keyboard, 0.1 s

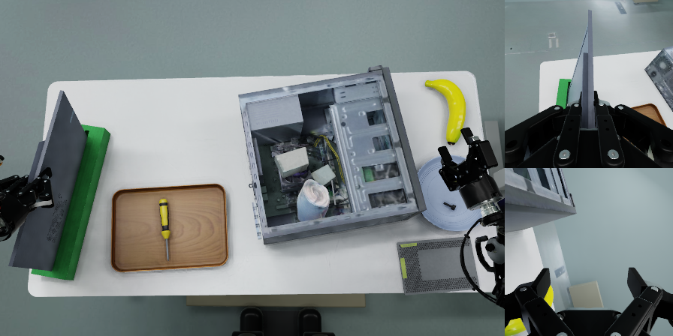R 415 1054 339, -30 10 95, 24 -95 17, 88. L -445 912 226, 16 69 71, 98 -6 -17, 13. Camera 1252, -3 97 25, 100 3 0

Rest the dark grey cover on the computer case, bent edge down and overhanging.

L> d2 r10 s1 x13
